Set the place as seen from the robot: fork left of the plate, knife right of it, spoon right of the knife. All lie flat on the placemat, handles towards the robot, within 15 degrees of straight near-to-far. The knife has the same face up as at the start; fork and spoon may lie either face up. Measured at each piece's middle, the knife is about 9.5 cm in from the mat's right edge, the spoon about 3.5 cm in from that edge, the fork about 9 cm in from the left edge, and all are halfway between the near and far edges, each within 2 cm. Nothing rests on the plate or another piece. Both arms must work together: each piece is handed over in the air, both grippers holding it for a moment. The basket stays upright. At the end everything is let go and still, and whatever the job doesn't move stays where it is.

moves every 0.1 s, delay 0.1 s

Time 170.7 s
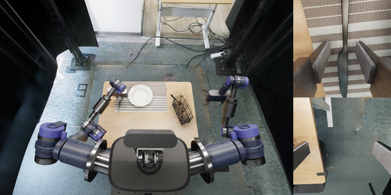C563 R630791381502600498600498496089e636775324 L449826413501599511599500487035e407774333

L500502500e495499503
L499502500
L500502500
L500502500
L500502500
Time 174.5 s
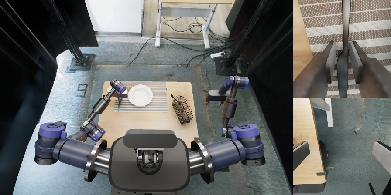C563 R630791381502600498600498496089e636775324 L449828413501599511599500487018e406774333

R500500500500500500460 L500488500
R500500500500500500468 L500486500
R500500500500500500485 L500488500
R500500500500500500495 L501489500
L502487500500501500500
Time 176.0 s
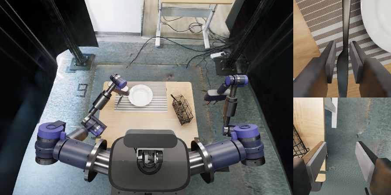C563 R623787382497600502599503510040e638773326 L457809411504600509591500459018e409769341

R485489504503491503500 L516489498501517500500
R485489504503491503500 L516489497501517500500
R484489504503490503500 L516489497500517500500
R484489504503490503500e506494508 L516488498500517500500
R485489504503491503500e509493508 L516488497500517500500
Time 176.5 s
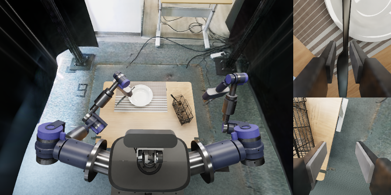C563 R614781384490599506595508529040e638772331 L466802409507599508573501431018e410765346

R486489504503491503500 L516489497500517500500
R485489504503491503500 L516488498500517500500
R484489504503490503500 L516488498500517500500
R484488504503490503500e505493509 L516489497500517500500
R484488503503491503500e507493509 L516489497500517500500
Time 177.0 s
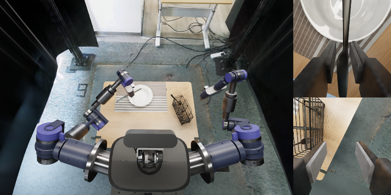C563 R606775387483598509588511546040e638769335 L474797408508600505546501411018e413760352

R486489503503491503500 L516488497500517500500e502487513
R485490504503491503500 L516488497500517500500e502487513
R485489504503490503500 L517488498500517500500
R485489503502490503500e505492509 L516489498500517500500
R484489503502491503500e507492509 L516489497500517500500
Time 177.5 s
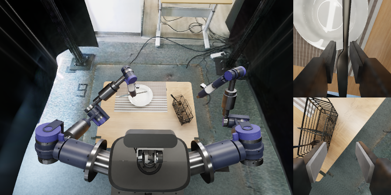C563 R598769389475596511577512562040e638766339 L483791406509600501514500401018e416754357

R489491503502493502500 L513490498500513500500
R492494502502495502500 L509493499500509499500
R496497500501497501500 L505497499500505499500
hold
hold
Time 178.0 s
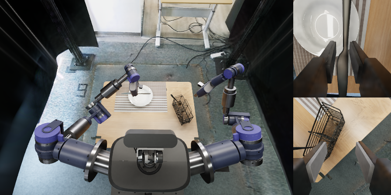C563 R594766390472595512572512568040e639764342 L487788405510599500500500400018e418751359

hold
hold
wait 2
R491502503500497501500e496501501
R467506512502490504500e485502504
R438511521504481507500e472503506
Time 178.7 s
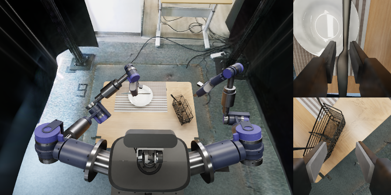C563 R589767393469594511567513573040e634764343 L487788405510599500499500400018e418751360

R413515524505475510500e461502508
R396517522506472511500e454501508
R389518516508471510500e451499507
R392518509510473509500e453497505
R405517503510477508500e458496503
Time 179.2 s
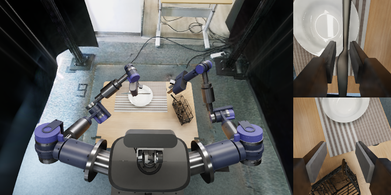C563 R535777404449586503519508598040e615764346 L487788405510599500499500400018e418751360

R426513499508483506500e467496501
R456508498504490503500e480496501
R484502499501496501500e492498501
R497500500
hold
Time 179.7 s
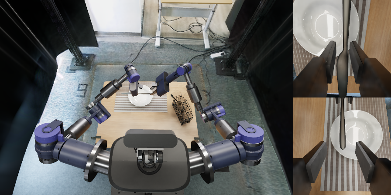C563 R514781403444583500501501600040e603763347 L487788405510599500499500400018e418751360

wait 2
R498502500
R496504500
R494506500
R494508500
R494507500
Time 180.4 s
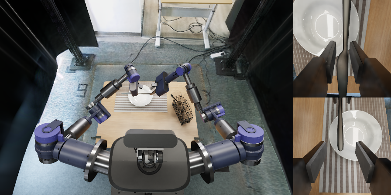C563 R512782404444583500501500600040e602763347 L487788405510599500499500400018e418751360

R494506500
R494506500
R495506500
R496505500
R496504500
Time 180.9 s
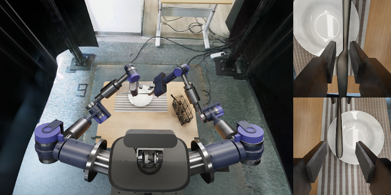C563 R509785404444583500501500600040e601764346 L487788405510599500499500400018e418751360

R496504500
R497504500
R497503500
R497503500
R498503499
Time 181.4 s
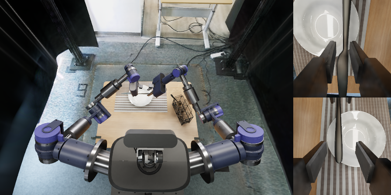C563 R508787405444583500501500600040e600764346 L487788405510599500499500400018e418751360

R498502500
R498502500
R498502500
R498502500
R498501500
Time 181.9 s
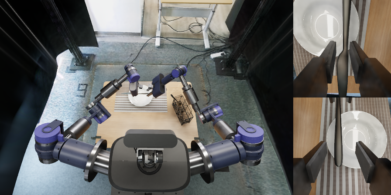C563 R507788405444583500501501600040e600764345 L487788405510599500499500400018e418751360

R498502500
R498502500
R498502500
R499502500
R499502500
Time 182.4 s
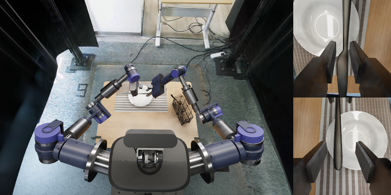C563 R506789405444583500501500600040e599764345 L487788405510599500499500400018e418751360

R498501500
R498501499
R499501500
hold
hold
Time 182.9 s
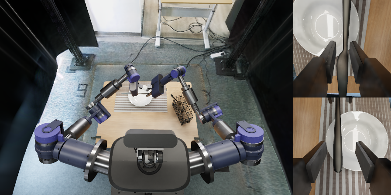C563 R505790405444583500501501600040e599764345 L487788405510599500499500400018e418751360

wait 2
R500500499500500500495
R500500500500500500495
R500500500500500500490
R500500500500500500490
R500500500500500500490
R500500500500500500490
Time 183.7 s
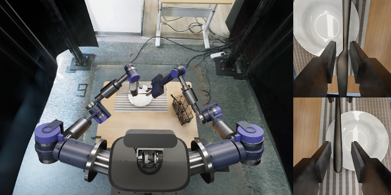C563 R505790405444583500501501600022e599764345 L487788405510599500499500400018e418751360

R500500500500500500490
R500500500500500500490
R500500500500501500492
R500500500500500500492
R500500500500500500495
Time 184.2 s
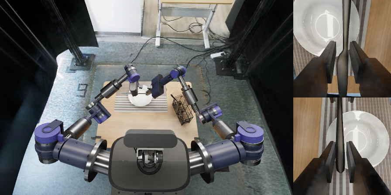C563 R505790404444583500501501600014e599764345 L487788405510599500500500400018e418751360

R500500500501500500495
R500500500500500500505
hold
hold
hold
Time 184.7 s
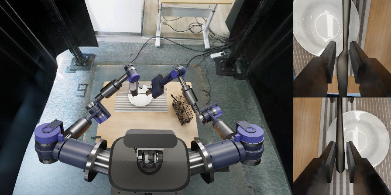C563 R505790404444583500501501600014e599764345 L487788405510599500500500400018e418751360

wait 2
L500500500500500500522
L499499501500500500522
L500499501500499501507
L500500500
hold
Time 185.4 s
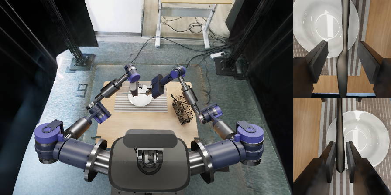C563 R505790404444583500501501600014e599764345 L487788405510600500499500400040e419750360

hold
L499494500
L499488500
L499488501
L498488500
L497486500500498500500
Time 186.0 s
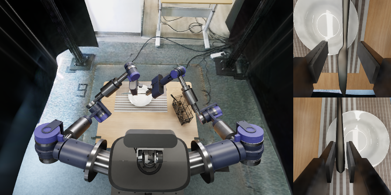C563 R505790404444583500501501600014e599764345 L486783405509600500500500400040e419749361

L497486500500497500500
L497487500500497500500
L498491500e496494505
R502502500501504500500 L494496499500492501500e494499502
R503504499501508500500 L489498498500486501500
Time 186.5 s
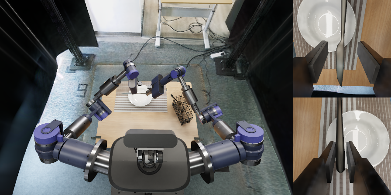C563 R505790405444583502504500600014e599766343 L485777404509600500508499400040e419747362

R506507498501513499500 L489502497500485501500
R508509497501517499500 L489506497500485502500
R508510496501517500500 L489507497500486502500
R508510497501517500500 L489506497500486501500
R508510497501518499500 L489507497499485501500
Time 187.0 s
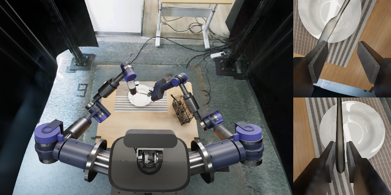C563 R509795404448583520534498594014e601773333 L479779403507600503536500407040e417751359

R508510496501518499500 L490508497499485501500
R508510496501517499500 L491508497500485501500
R508510497501517499500 L491508497499484501500
R508509497501518500500 L491509497499484501500e496506495
R508509496501518500500 L491510498499485501500e495506495
